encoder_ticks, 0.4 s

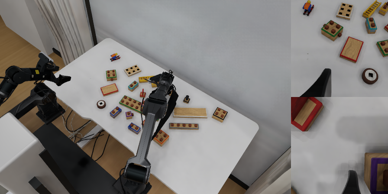R joints 22 156 -131 11 58 -48, 487 -31 27, 9 23 -97, 92 -38 0, 54. L joints 1 -2 -25 -6 63 2, 110 286 302, 83 -9 -56, -6 -100 8, 100. Camera -242 -561 1182, 46 40 -79, 66 -75 0
2304,3819,554,2178,2710,1503,54,2060,2024,1769,1978,2767,2068,100

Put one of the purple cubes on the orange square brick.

2304,3828,543,2178,2709,1503,54,2060,2024,1769,1978,2767,2068,100
